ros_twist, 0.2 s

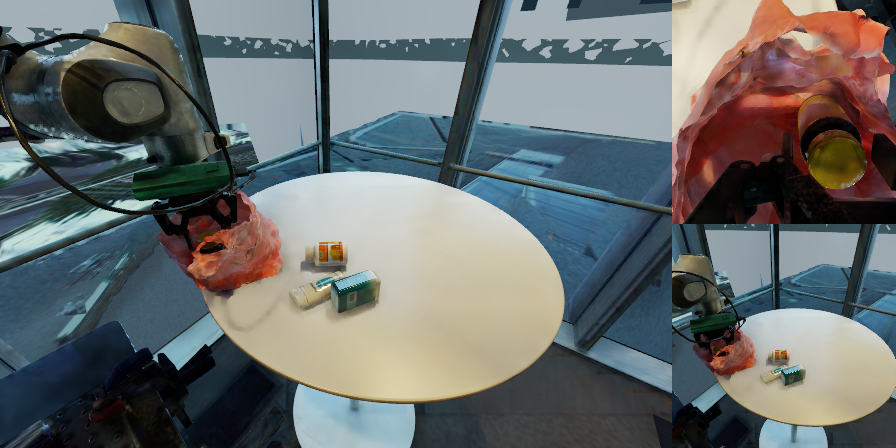R 387 146 106, 0 0 -100, -90 44 -1, 60. Camera 230 -328 418, 64 56 -53, 66 -75 0

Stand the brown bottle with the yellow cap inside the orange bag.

twist: {linear: {x: -0.002, y: 0.001, z: 0.045}, angular: {x: 0.00, y: 0.00, z: 0.00}}
gripper: {position: 0.060}
